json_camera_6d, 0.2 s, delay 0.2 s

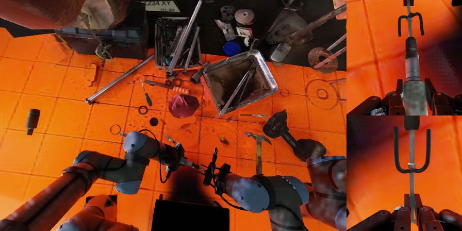R 207 283 659, 1 25 97, 39 -89 22, 7. L 48 221 684, 61 44 67, -40 89 -22, 31. Camera 755, 3 -23 -97
{"right": {"position": [0.207, 0.283, 0.659], "rotation": [-0.922, -0.372, 0.108, 0.387, -0.894, 0.224], "gripper": 0.007}, "left": {"position": [0.048, 0.221, 0.684], "rotation": [0.690, 0.128, -0.712, -0.395, 0.891, -0.224], "gripper": 0.031}}

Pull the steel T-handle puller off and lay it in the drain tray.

{"right": {"position": [0.232, 0.293, 0.657], "rotation": [-0.922, -0.371, 0.113, 0.388, -0.894, 0.224], "gripper": 0.000}, "left": {"position": [0.048, 0.221, 0.684], "rotation": [0.691, 0.128, -0.711, -0.396, 0.891, -0.224], "gripper": 0.000}}
